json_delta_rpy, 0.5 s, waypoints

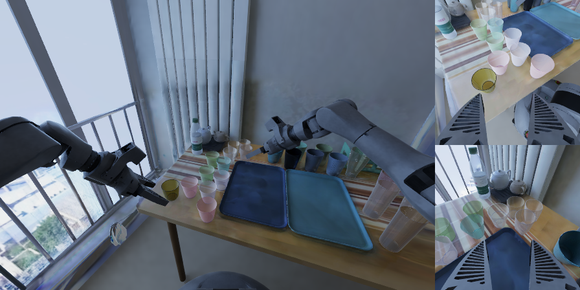R 584 -151 131, 58 40 -71, 57 -82 0, 88. L 334 239 123, 37 -44 -82, -77 -64 0, 99. Base. Camera -118 26 580, 87 1 -50, 0 -100 0

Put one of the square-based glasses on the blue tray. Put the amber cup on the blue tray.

{"right": {"position": {"x": 0.0, "y": -0.1, "z": 0.0}, "rotation": {"roll": 0.0, "pitch": 0.0, "yaw": -0.1}}, "left": {"position": {"x": 0.3, "y": 0.2, "z": 0.0}, "rotation": {"roll": 0.0, "pitch": -0.1, "yaw": 0.1}}, "base": {"forward": 23.6, "left": -8.1, "turn_left": 1.1}}
